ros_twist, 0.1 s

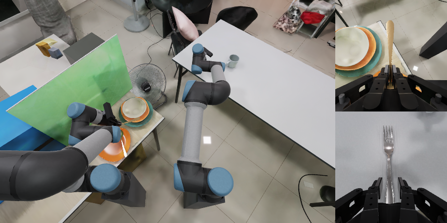R 936 -287 60, 28 -31 -91, -75 -67 0, 28. L 319 273 238, 19 -46 -87, -92 -39 0, 5. Camera -143 -17 1229, 49 1 -87, 3 -100 1

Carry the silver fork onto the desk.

right_twist: {linear: {x: 0.000, y: 0.000, z: 0.000}, angular: {x: 0.00, y: 0.00, z: 0.00}}
right_gripper: {position: 0.028}
left_twist: {linear: {x: 0.000, y: 0.000, z: 0.000}, angular: {x: 0.00, y: 0.00, z: 0.00}}
left_gripper: {position: 0.000}
